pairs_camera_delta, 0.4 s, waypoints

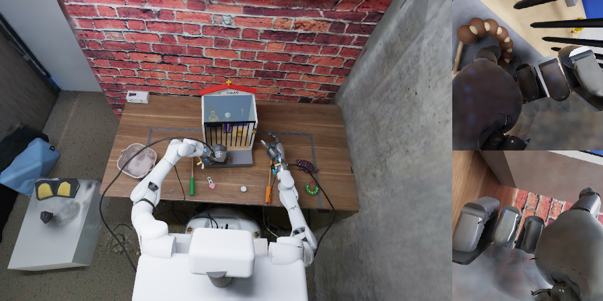R 222 -63 1519, -77 -63 13, -48 42 -77, 94, tips -33 -105 249, -34 -216 249, -3 -137 150, 18 -140 143, 34 -152 127. L -45 35 1550, -6 -5 100, 99 -9 6, 24, tips -44 149 236, -44 181 236, -19 146 142, 0 151 132, 19 159 122. Camera 1457, 2 -46 -89

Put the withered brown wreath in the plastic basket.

R: index index_x=+0 index_y=+0 index_z=+0 | L: position x=-1 y=+3 z=+3 rotation rx=-0.2 ry=+0.0 rz=+0.4 grip=-19 thumb thumb_x=+2 thumb_y=+4 thumb_z=-2 index index_x=+2 index_y=-4 index_z=-1
